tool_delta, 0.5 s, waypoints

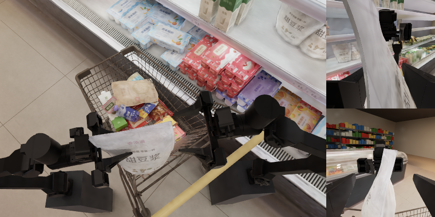R 43 531 195, -99 -4 -13, -13 -6 99, 85. L -92 577 181, 98 -5 19, 19 8 -98, 39. Camera 1206, 0 90 44, 100 0 0

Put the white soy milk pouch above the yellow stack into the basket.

R495501493500497501501 L500500500500500500461
